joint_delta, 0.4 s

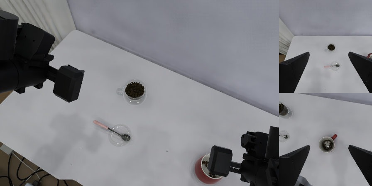R joints 17 105 71 -28 -7 2, 409 -157 231, 40 24 -88, 30 -95 -12, 86. L joints 0 70 73 -45 1 0, 350 294 415, 75 -2 -66, -1 -100 2, 86. Camera 162 -6 823, 44 25 -86, 49 -87 0

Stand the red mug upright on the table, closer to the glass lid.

R562638488565475510500
